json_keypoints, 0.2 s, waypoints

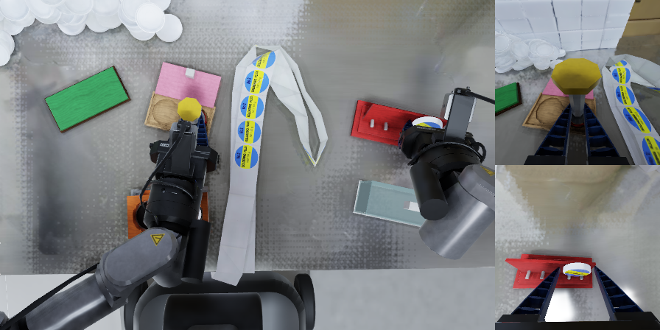R 429 -403 61, 54 -22 -81, -16 -97 16, 65. L 450 43 31, 90 -13 -43, -14 -99 0, 20. Camera 315 -28 839, 6 -4 -100, -1 -100 4
{"right": {"points": [364.2, -377.0, 158.7, 435.3, -362.0, 54.3, 422.1, -444.8, 67.9]}, "left": {"points": [342.7, 58.1, 82.0, 447.5, 23.3, 31.0, 452.9, 62.8, 30.9]}}

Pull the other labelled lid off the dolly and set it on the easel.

{"right": {"points": [363.4, -376.5, 168.0, 434.4, -360.8, 63.2, 421.0, -444.8, 77.0]}, "left": {"points": [341.5, 60.1, 79.7, 447.1, 35.4, 27.3, 449.8, 55.2, 27.3]}}
